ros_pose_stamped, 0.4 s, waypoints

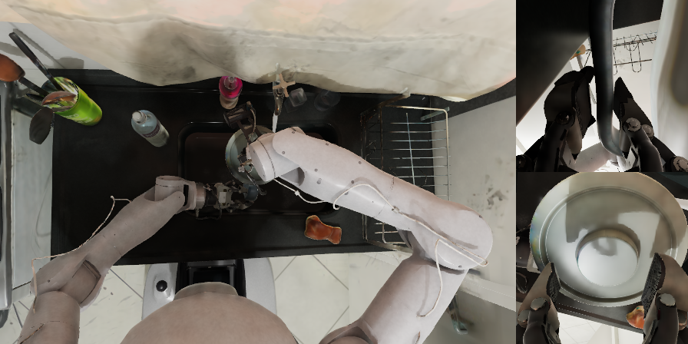R 424 -111 295, 16 8 -98, 42 -91 0, 81. L 309 -117 138, -3 -97 -24, 98 -8 20, 16. Camera 306 -8 1079, 8 -14 -99, -1 -99 14
right_pose: {position: {x: 0.4245, y: -0.1111, z: 0.2948}, orientation: {x: -0.972, y: -0.216, z: -0.086, w: 0.020}}
right_gripper: {position: 0.0811}
left_pose: {position: {x: 0.3086, y: -0.1170, z: 0.1382}, orientation: {x: 0.619, y: 0.488, z: -0.395, w: 0.473}}
left_gripper: {position: 0.0157}

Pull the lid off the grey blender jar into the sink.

right_pose: {position: {x: 0.4240, y: -0.1133, z: 0.2728}, orientation: {x: -0.973, y: -0.216, z: -0.084, w: 0.019}}
right_gripper: {position: 0.0806}
left_pose: {position: {x: 0.3082, y: -0.1160, z: 0.1362}, orientation: {x: 0.619, y: 0.489, z: -0.394, w: 0.471}}
left_gripper: {position: 0.0000}
